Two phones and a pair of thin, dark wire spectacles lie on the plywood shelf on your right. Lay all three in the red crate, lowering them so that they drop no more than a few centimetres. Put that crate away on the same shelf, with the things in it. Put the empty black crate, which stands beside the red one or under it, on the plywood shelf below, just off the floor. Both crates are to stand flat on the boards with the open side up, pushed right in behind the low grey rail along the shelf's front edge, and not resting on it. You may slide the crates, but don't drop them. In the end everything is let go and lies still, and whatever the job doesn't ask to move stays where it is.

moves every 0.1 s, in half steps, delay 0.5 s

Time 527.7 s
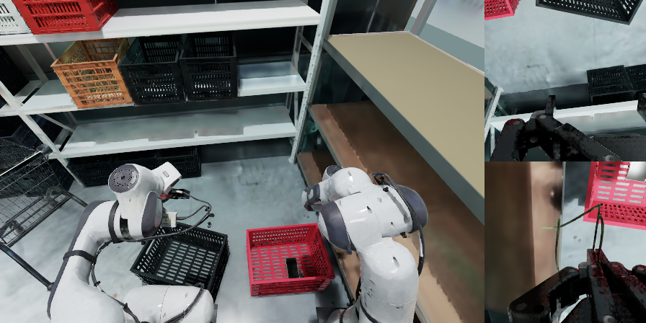C547 R608761404521597513405524480005e570620315 L435678369501589547400499505087e440635220

R480558479494478502496
R478558480495474504496e524518540
R477560480496470506496
R480562479494468508496
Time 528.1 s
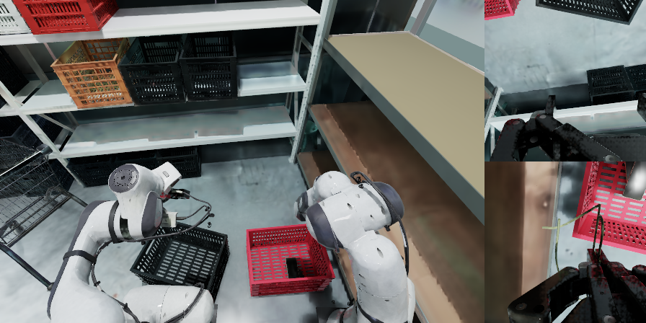C547 R602773398524597510408526472005e566625320 L435678369501589547400499505087e440635220

R480562479494468508496
R479560482494466508496
R477560482494464508496
R475562483494466508496
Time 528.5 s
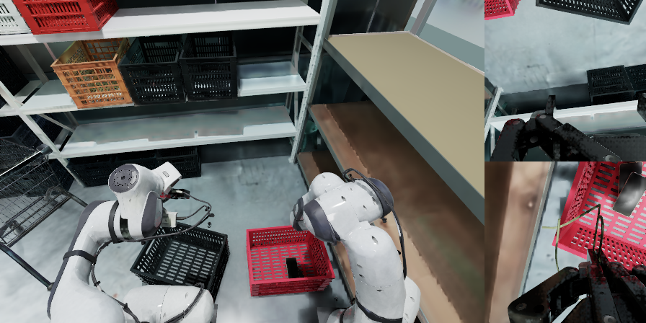C547 R597786392520597509414522453005e568630327 L435678369501589547400499505087e440635220

R480562484496466508496
R477560480496466508496
R477560480494466508496
R477560482494466508496
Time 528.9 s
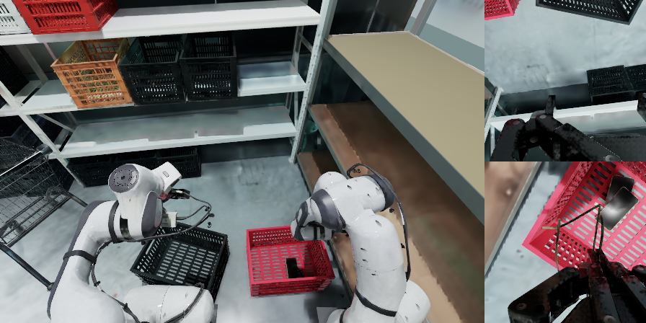C547 R594797387514599507426515434005e574635336 L435678369501589547400499505087e440635220

R480560486494468508496
R480562484496470506496
R480562490496474506496
R481562494497478505496
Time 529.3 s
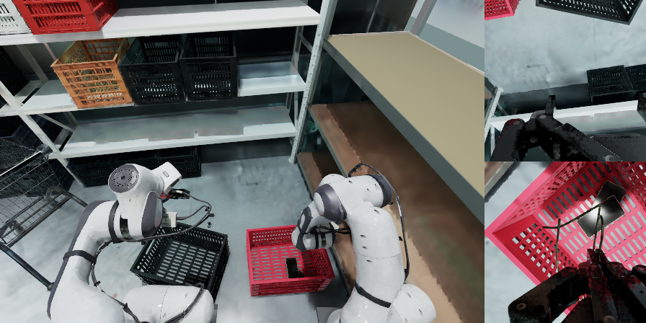C547 R588812381507600504448507415005e582646345 L435678369501589547400499505087e440635220

R485564499499484504496
R490566501499488504496
R489568506501492502496
R491568510
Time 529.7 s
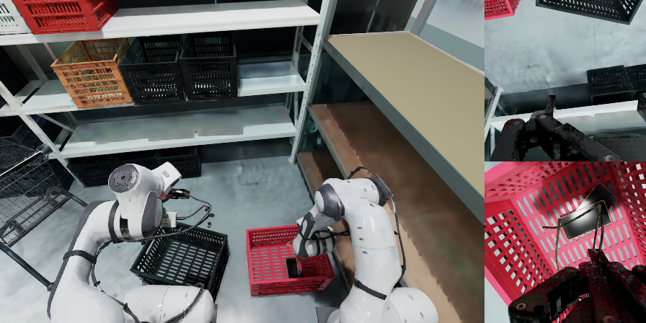C547 R585825376502600500468501405005e585658352 L435678369501589547400499505087e440635220

R492568509501498502496
R492568509501496502496
R493568511
R492570509
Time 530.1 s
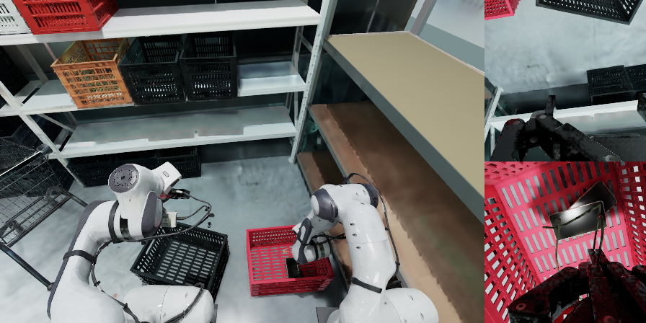C547 R583840375500600498477498403005e586671356 L435678369501589547400499505087e440635220

R490570508
R492568509502498499496
R492568509
R495568510
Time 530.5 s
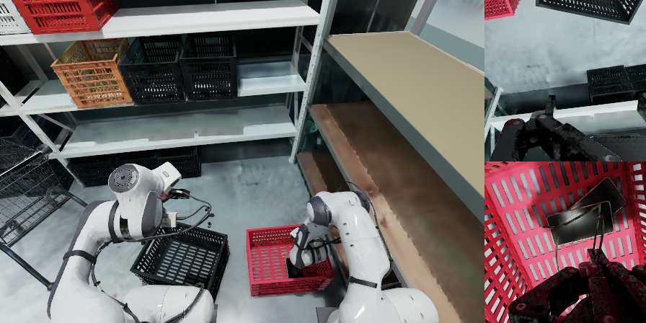C547 R582854376500600498479498402005e585686357 L435678369501589547400499505087e440635220

R495566510
R497556509
R497536509
R494526508
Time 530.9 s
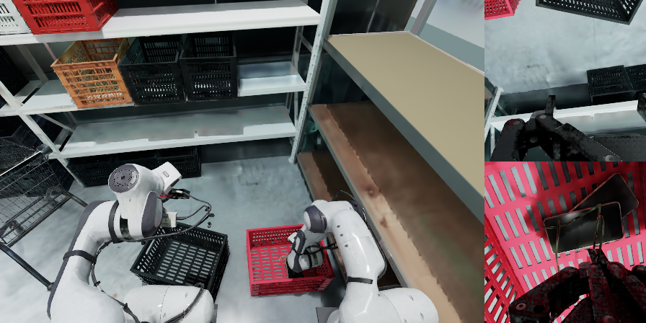C547 R581869375500600498480498402005e585700356 L435678369501589547400499505087e440635220

R496524508
R496526506
R496522506
R496512508
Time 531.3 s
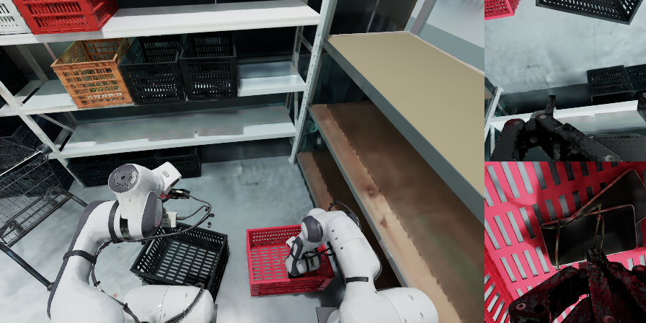C547 R580881376500600498480498402005e585712354 L435678369501589547400499505087e440635220

R496508508
R497510505
R497514505
R497516505
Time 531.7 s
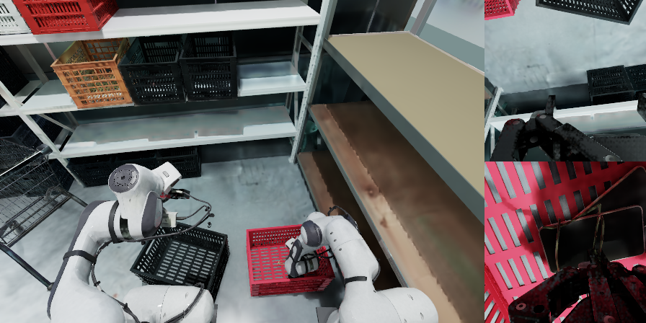C547 R580886376501600498480498402005e585717352 L435678369501589547400499505087e440635220

R496512506
R496504506
R496500506
R498498507501500502522
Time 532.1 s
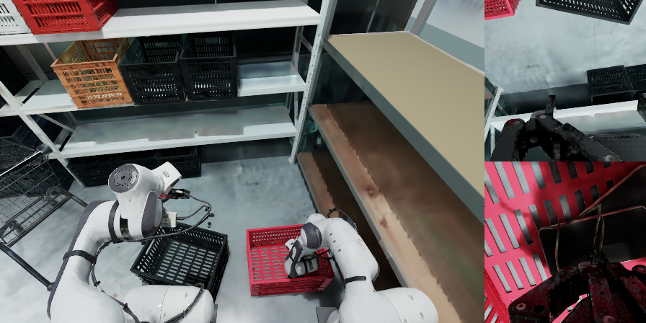C547 R580888376501600498480498402005e585719351 L435678369501589547400499505087e440635220

R497498505501500502522
R497498505501500502521
R497498505501500502512
R497498505
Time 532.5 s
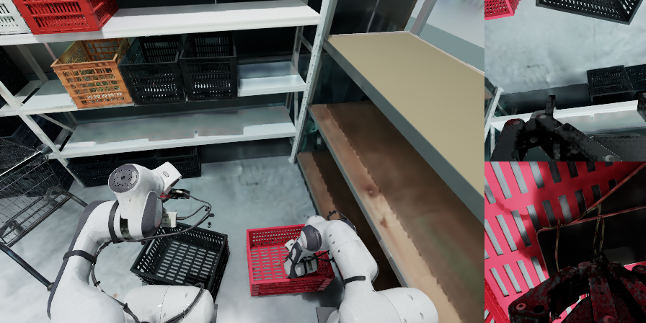C547 R580890376501600498480498402005e585722350 L435678369501589547400499505087e440635220

hold
hold
hold
hold
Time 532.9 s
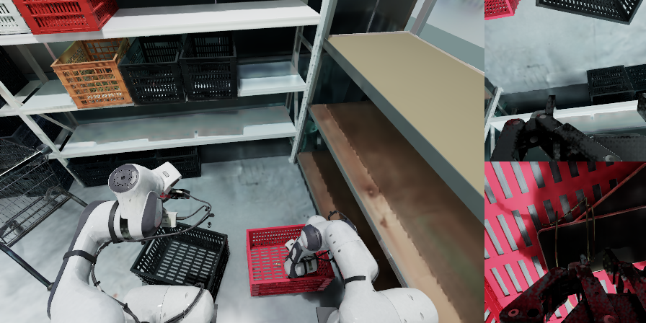C547 R580890377500600498480498402027e586722350 L435678369501589547400499505087e440635220

hold
hold
hold
hold
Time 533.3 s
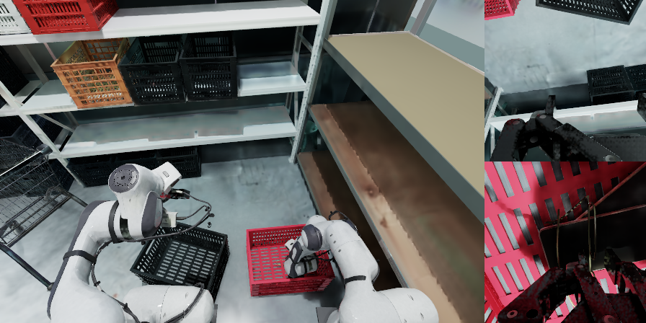C547 R580890377499600499480498402027e586721350 L435678369501589547400499505087e440635220

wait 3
R500494500 L503504501
R500486500 L504506501498502501500
R500472500 L509512503499506503500
R501462497 L512514504497508503500
R501446496499498498500 L513520506497508503500
R502434493 L513522506497510503500
R501426491497494499506 L517524507497510503500
R502426487498494501506 L517526507495510504500
R505444490500494500505 L513520506497508505500
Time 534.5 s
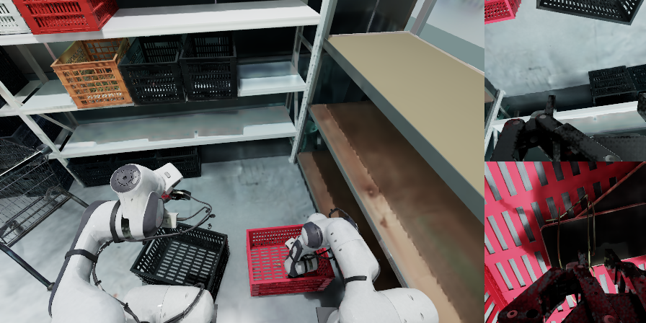C547 R580885377499600498480498402027e586715352 L437681370502589545400498508087e439634220

R505444490500494500506 L515520508497510505500
R502440489497492499506 L518526504496512506500
R501434489497492499505 L519528506495510504500
R503434484497492499507 L520528510495512504495
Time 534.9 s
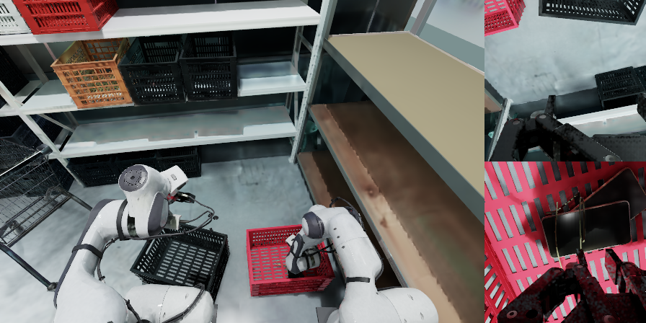C547 R579870375500600497484497401033e585702356 L440686370503591542401495516087e437632223

R502438480497492499507 L522530508496514506495
R502440480499492498506 L522532508496514506495
R502436480500490500506 L522534509496514506500
R502438474498490501506 L524538509494516506500
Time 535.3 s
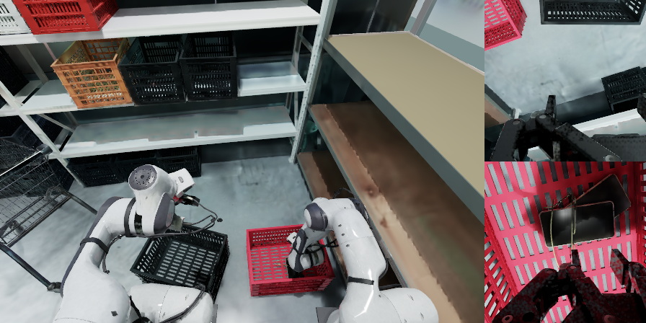C547 R580858374500600495489495401039e585689357 L444691371503592539403493523087e436629226

R504442473497492499505 L524536509494516506500
R503444472499492498506 L527538510494516506500
R502446461499492498506 L528542509492518507500
R501458466500494500505 L526536508494514506500
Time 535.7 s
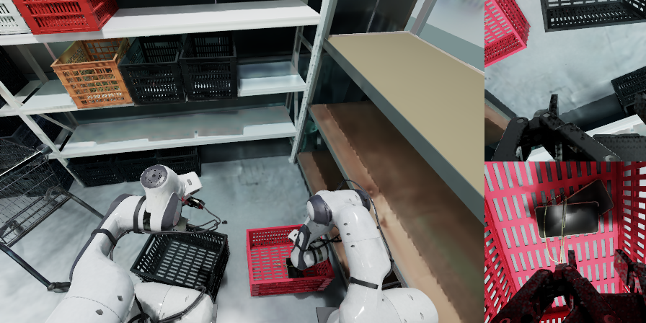C547 R580846370500600494495494400047e584677357 L448696372503593536406490532082e434625230

R502464461500496500500 L527538510494516506495
R500468451498494501500 L530544507494520508495
R501478464 L523534507495512504495
R501486466 L523536507495512504500
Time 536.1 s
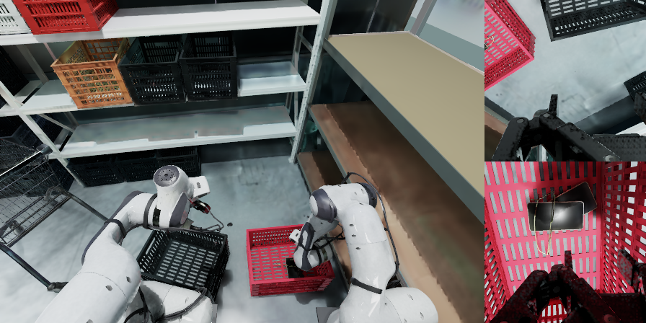C547 R579833362500600492503492400059e584664354 L454706374502595530412488546082e433619239

R500496458 L524542502494518506500
R497500434 L536560501492522507500
R497506435 L535562505492522507500
R500508468 L530556501491520505495
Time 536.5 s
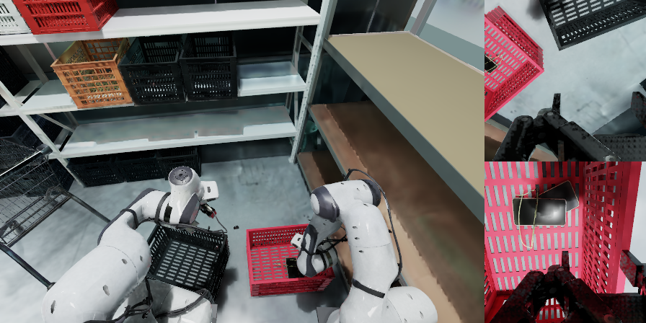C547 R579826353500600491507491401059e582658352 L460715375501597525419486556077e433614249

R503504495 L529556499493518504495
R504500511 L532558495493518504495
R504500505 L532560494493518504500
L529560492492516503500
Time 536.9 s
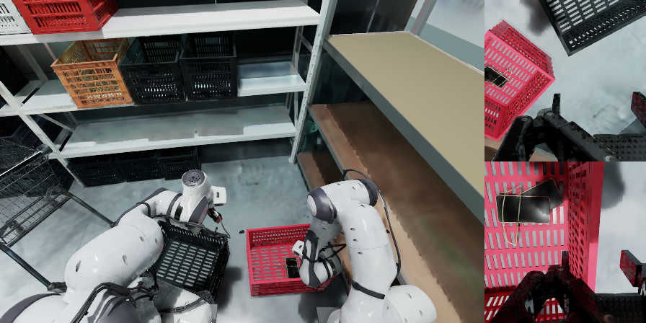C547 R579825343500600490507490401059e579658351 L465724375500598520427486567077e434610259

L528560490492516503500
L528560489494516502500
L528560489494516502500
L527560487494516500500
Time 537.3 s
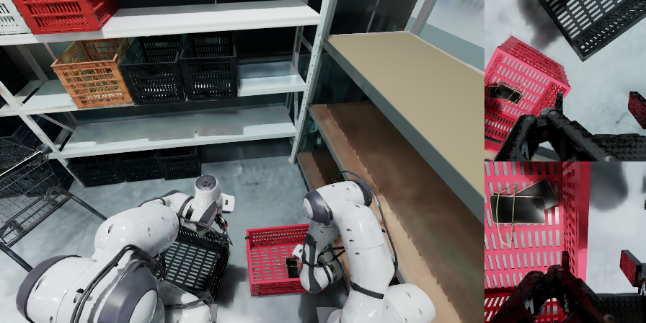C547 R579826340500600491507491401059e577660351 L472738373498599514440488579071e439607274

L528562484492516501500
L529560486494514502494
L529560486494514502494
L529560486494514500495
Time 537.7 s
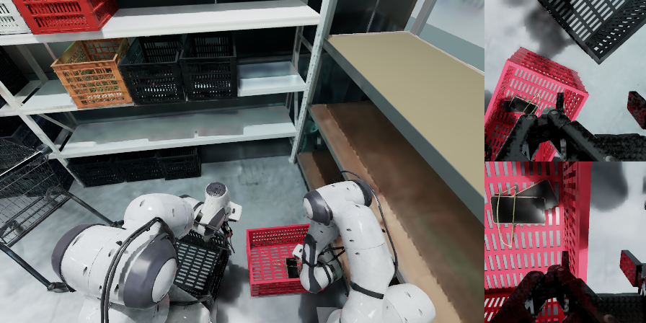C547 R579826341500600491507491401059e577660351 L477750370498600509450491586071e446606288

L528560484494514500500
L531558485496512501500
L534558482496512501500
L534558482496510499500
